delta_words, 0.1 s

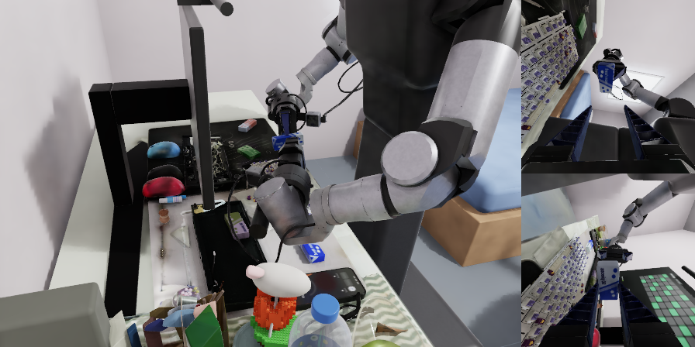R 80 450 934, 5 6 -100, -10 -99 -7, 35. L 97 438 845, 13 4 99, -18 -98 6, 63. Camera 574, 1 51 86, 100 -1 0

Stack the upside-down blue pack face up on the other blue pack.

R right 3 up 1 near 11 tipnear 7 cw 3 tipright 4 close 35 L right 0 tipaway 0 open 1
